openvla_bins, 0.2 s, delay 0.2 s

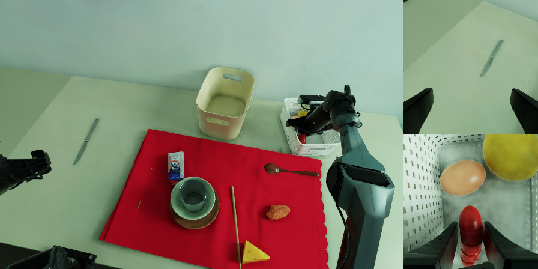R 361 -8 820, -5 37 93, 100 7 3, 31. L -427 72 540, -29 -15 95, 92 -32 23, 99. Camera 694, 0 -60 -80

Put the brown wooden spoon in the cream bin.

133 119 112 133 128 119 106 128 128 128 128 128 128 255
